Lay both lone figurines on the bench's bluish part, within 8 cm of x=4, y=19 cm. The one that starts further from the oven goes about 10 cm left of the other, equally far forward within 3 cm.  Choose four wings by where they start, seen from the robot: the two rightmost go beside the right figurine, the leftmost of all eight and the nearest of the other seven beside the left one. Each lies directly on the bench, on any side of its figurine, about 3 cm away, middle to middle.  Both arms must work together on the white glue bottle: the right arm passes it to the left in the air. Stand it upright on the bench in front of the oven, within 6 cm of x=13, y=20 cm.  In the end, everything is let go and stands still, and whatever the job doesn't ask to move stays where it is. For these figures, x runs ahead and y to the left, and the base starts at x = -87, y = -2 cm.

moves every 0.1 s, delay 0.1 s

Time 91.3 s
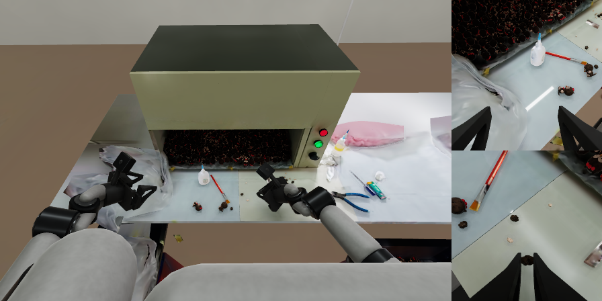C546 R523667356446571546566501575011e579602257 L439637347553553566577502437063e424591227

R474500488
R463499483499499500500
R475500487
R478499490500500500500
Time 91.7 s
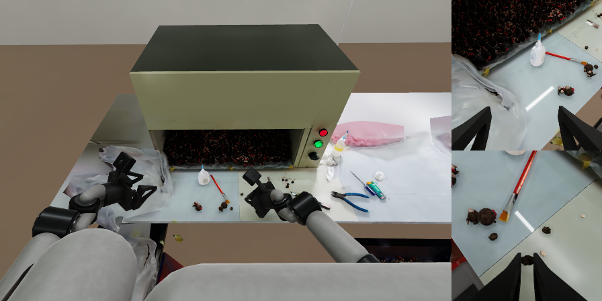C546 R513667351446571545565502576011e575604255 L439637347553553566577502437063e424591227

R474501489
R466502483500499501500
R471507485
R482511490
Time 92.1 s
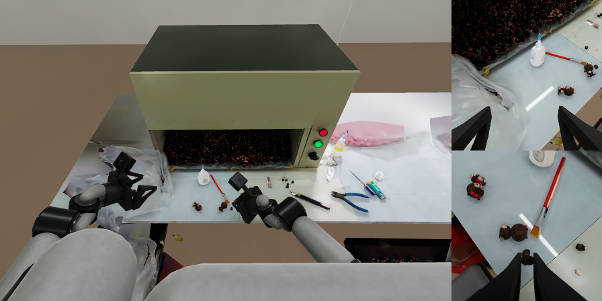C546 R502667346445571545564501577011e571606254 L439637347553553566577502437063e424591227

R486512492
R489512493
R494512497
R498512498
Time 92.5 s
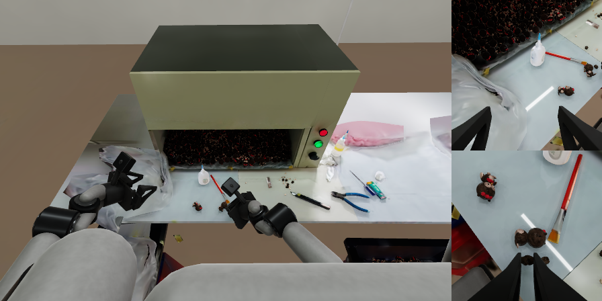C546 R497671344445571545564501577011e567607254 L439637347553553566577502437063e424591227

R498510498
R499506498
R500506499
R500508499
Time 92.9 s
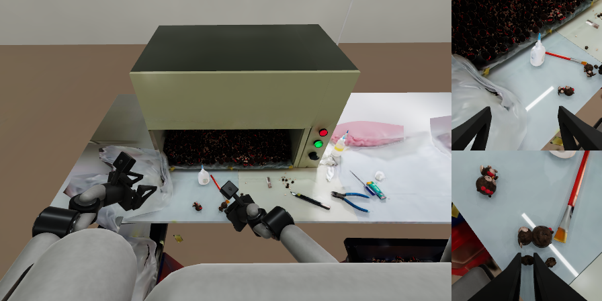C546 R497674344445571544564501577011e566607254 L439637347553553566577502437063e424591227

R501509499
R501507499
R500504500
R500503499500500500514
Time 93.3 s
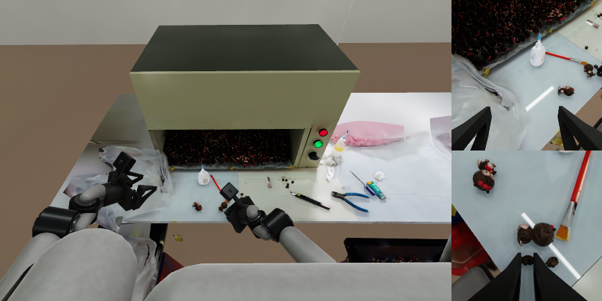C546 R497676343445571544564501577011e565607254 L439637347553553566577502437063e424591227

R501502500500500500509
R501502500500500500505
R502502500
hold
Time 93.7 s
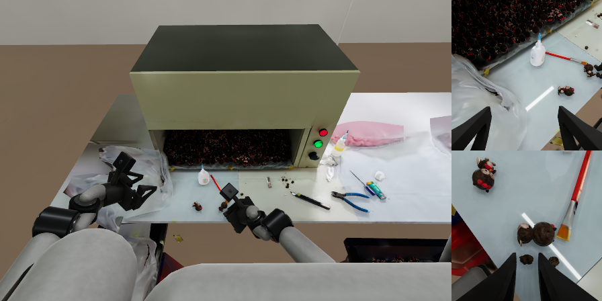C546 R497677344445571544564501577020e565607254 L439637347553553566577502437063e424591227

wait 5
R500497499
R500493499
R500483500
R500475501
R502474504498503499500
R506476507497506498500
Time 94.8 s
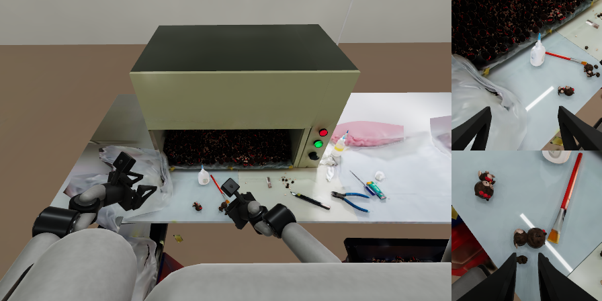C546 R498671344446571545565501576020e567607254 L439637347553553566577502437063e424591227

R512484515497511498500
R515491522497513497500
R518498526496516496500
R515502523495515497500
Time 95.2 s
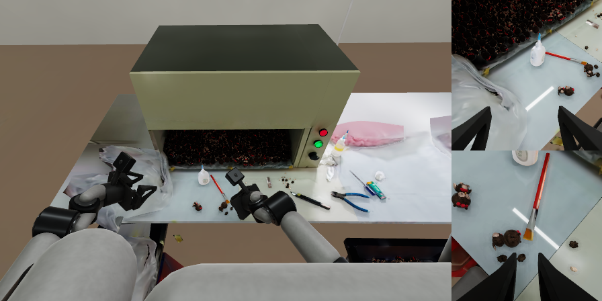C546 R503666350457576549576501565020e564607255 L439637347553553566577502437063e424591227

R509502515496510499500
R506502513497508499500
R507504513497508498500
R508503513497507498500
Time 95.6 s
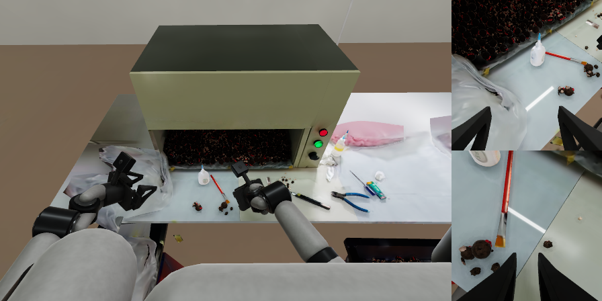C546 R508668357467580550584502553020e558607259 L439637347553553566577502437063e424591227

R504500510498505499500
R503502508499504499500
R503504506499503499500
R503504506499503499500
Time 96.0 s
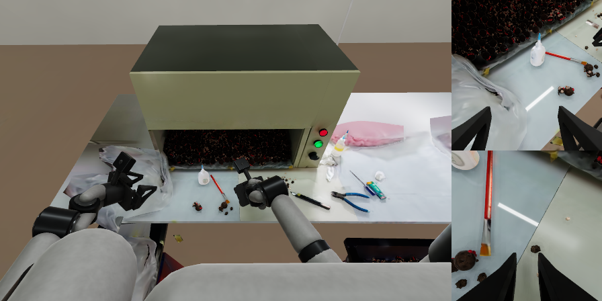C546 R510670360471582550588502548020e554607262 L439637347553553566577502437063e424591227

R503502508500503499500
R501499507
R500500505
R500502505500501499500
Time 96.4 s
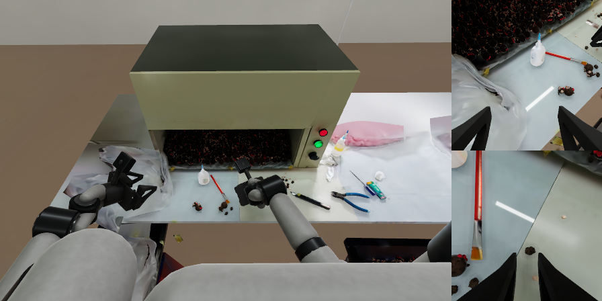C546 R511672361473582550589502545020e552607263 L439637347553553566577502437063e424591227

R500502504
R500498504
R500496504
R500497503
